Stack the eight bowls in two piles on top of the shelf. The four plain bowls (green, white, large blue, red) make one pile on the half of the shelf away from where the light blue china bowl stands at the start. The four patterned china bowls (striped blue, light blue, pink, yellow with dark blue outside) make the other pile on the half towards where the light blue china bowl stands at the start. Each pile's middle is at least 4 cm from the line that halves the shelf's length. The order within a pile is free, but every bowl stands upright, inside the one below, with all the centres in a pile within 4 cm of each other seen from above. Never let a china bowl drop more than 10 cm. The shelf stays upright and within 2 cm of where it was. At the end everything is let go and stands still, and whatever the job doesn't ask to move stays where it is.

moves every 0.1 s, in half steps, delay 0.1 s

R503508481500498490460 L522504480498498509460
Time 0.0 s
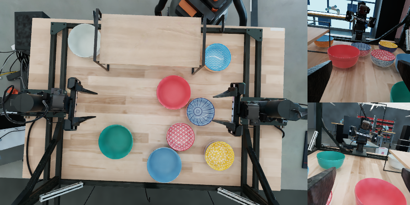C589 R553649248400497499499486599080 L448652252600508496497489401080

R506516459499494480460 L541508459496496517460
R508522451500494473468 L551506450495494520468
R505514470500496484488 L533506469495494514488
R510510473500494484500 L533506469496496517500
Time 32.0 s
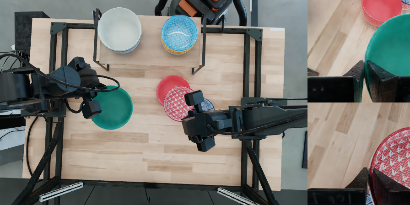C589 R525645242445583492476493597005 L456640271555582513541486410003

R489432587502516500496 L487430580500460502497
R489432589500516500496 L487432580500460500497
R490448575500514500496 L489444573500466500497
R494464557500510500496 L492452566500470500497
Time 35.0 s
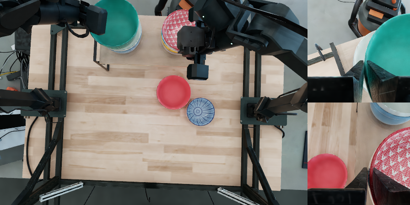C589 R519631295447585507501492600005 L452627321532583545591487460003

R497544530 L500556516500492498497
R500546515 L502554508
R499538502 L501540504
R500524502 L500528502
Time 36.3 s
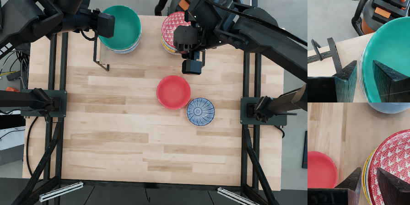C589 R519640299447585508502492600019 L452640324531583546592486464019

R514452488498500500516 L500490500
R527442475498500500516 L500490500
R527452475498500500510 L500492500
R537476466 L500486500
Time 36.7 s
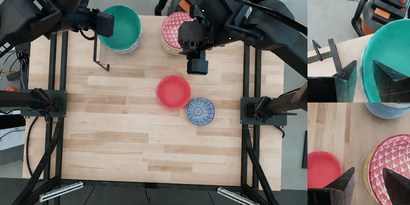C589 R522629296447584507502493600034 L452638324531583547592486464019

R549496457497498503500 L500482500
R550500452495498503500 L500480500
R547514455495498505500 L498476499
R547530457495498505500 L495474497
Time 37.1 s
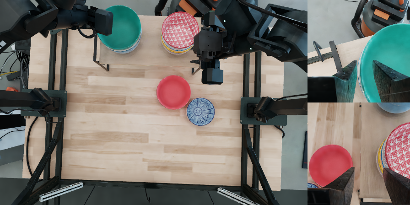C589 R531629289445583505502495600034 L452634324531583547592486464019

R545538458495498505500 L495472495
R542538461495498505500 L492472492500500500517
R540546463495498505500 L489472488500500502517
R538548464496498507500 L488474486500500502510
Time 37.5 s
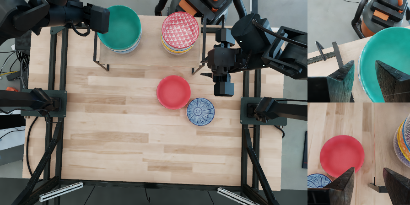C589 R540636280442581502501498600034 L451629322531583546592486464030

R537552466496498507500 L484474485
R537552466494496508500 L482478484
R535552467493496506500 L481480482
R533554467495498505500 L484482484
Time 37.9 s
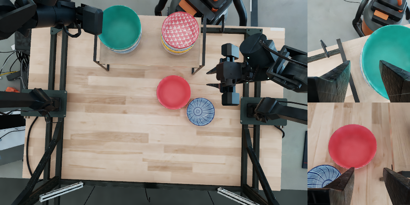C589 R549647272438578497499503600034 L447624319530583547592487463035

R533556469496498507500 L486486485
R532556471496498507500 L486488487
R532556469496498507500 L484490487
R532558469495498505500 L486490487
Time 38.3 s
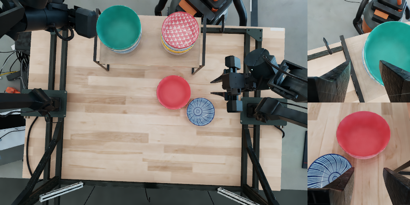C589 R554657267434575495498505600034 L445621316530583547592487463035

R529554474495498505500 L489494488
R518534483 L492494492
R515528486 L492496494
R513526486 L492496494
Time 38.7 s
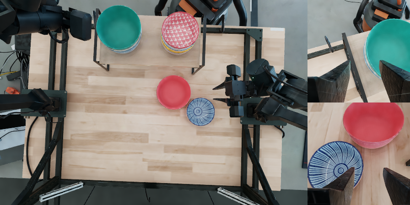C589 R559666262432573492497507600034 L443620314531583547592487463035

R515528486498500500500 L495498495
R512522491 L495498497
R511520493499500502500 L495498497
R507514494 L497498497
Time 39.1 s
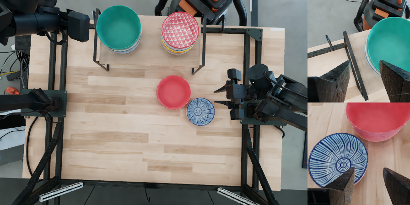C589 R562671260432572492497508600034 L442619313530583547592487463035

R505510495 L497498497
R505508495
R505508497 L498500500
R505508497 L496498499
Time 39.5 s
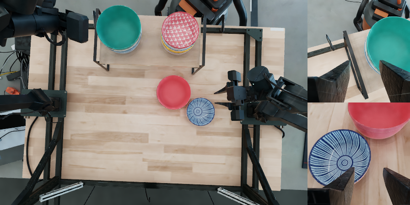C589 R563673259431572491496508600034 L442619312531583547592487463035

R505510495498498500500 L498498499
R503508497 L498500499
R501504498
hold
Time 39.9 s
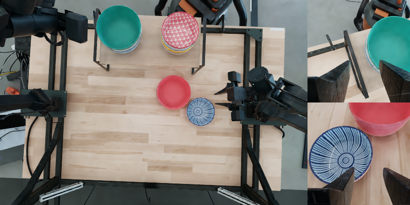C589 R564674258431572490496509599034 L441619312530583547592487463035

hold
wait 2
R478520503
R457540509
R459538510
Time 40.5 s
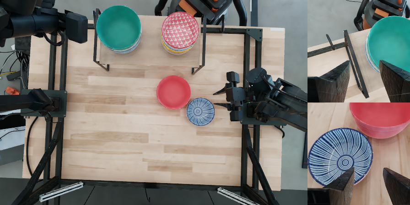C589 R561676259430571491495508600034 L441619312530583547592487463035

R461540508
R451544502
R452546499
R467532500500500502491
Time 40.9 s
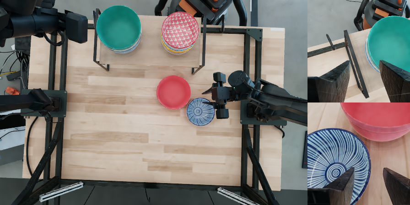C589 R553685260431572491495509600034 L441619312530583547592487463035

R477524500500500500491
R487514499500500500468
R496504499500500500473
R500500500500502500485
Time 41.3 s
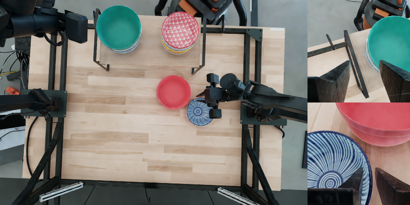C589 R548689260431571491495508600010 L441619312530583547592487463035

R502502500500502500495
R502502500500500500495
R502502500500500500495
R506488500
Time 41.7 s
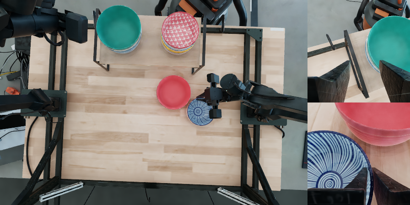C589 R549689260430571492496508600006 L441619312530583547592487463035

R511474501500504500495
R516444508500510500495
R522420513500514500495
R521400528500518500495
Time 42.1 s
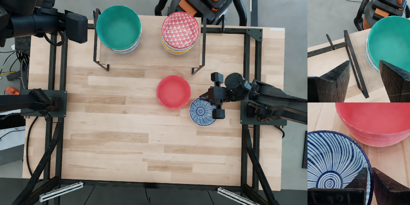C589 R551682260431572494500508600006 L441619312530583547592487463035

R517394537500520500495
R508392548500524502495
R499394554500528502495
R490398560500530500495
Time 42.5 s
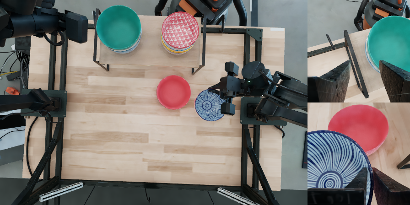C589 R554659270431572507517508598006 L441619312530583547592487463035

R487400565498530500495
R483404570500532500495
R479408571500532502495
R473412573500532502495
